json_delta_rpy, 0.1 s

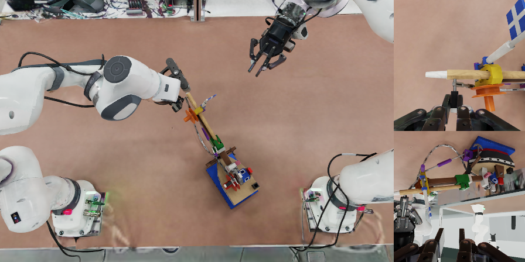R 371 -178 374, -73 56 -40, -60 -80 -2, 22. L 321 86 265, 25 -34 -91, -87 -50 -5, 10. Camera -85 18 1042, 34 0 -94, -1 -100 -1

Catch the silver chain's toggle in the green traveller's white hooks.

{"right": {"grip": 0.25}, "left": {"grip": 0.00}}
